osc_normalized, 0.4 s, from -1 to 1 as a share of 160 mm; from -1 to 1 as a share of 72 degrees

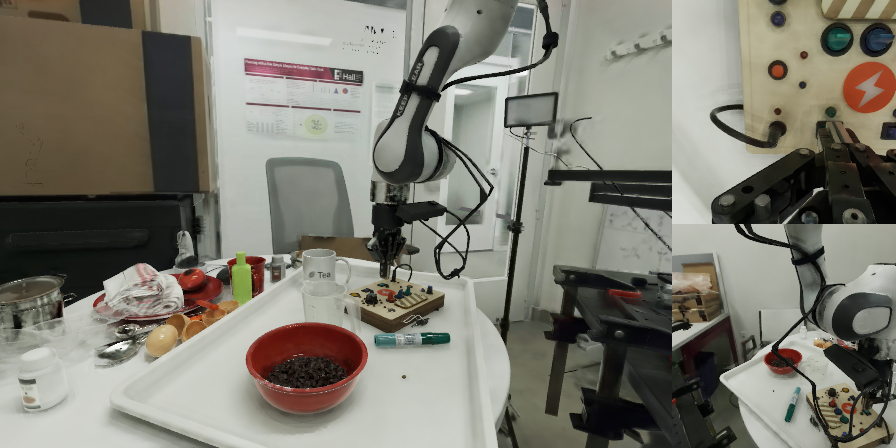R 529 -233 66, 1 0 -100, 41 91 0, 0. Camera 350 487 312, 38 -91 -17, -92 -39 1

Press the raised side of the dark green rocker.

[0.015, -0.033, -0.042, 0.000, 0.000, 0.000, 1.00]
